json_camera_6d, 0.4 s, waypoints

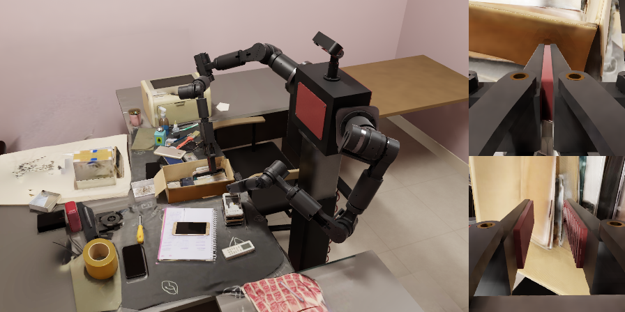R -100 57 2018, 15 97 19, -35 -13 93, 26. L -24 140 1956, -39 13 91, 87 -27 41, 0. Camera 1282, 0 -83 -56
{"right": {"position": [-0.100, 0.057, 2.018], "rotation": [-0.926, 0.203, -0.320, -0.349, -0.129, 0.928], "gripper": 0.026}, "left": {"position": [-0.024, 0.140, 1.956], "rotation": [-0.297, -0.955, 0.006, 0.873, -0.269, 0.406], "gripper": 0.000}}

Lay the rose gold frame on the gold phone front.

{"right": {"position": [-0.056, 0.089, 2.036], "rotation": [-0.912, 0.227, -0.342, -0.373, -0.114, 0.921], "gripper": 0.025}, "left": {"position": [-0.023, 0.141, 1.956], "rotation": [-0.297, -0.955, 0.007, 0.874, -0.269, 0.406], "gripper": 0.000}}
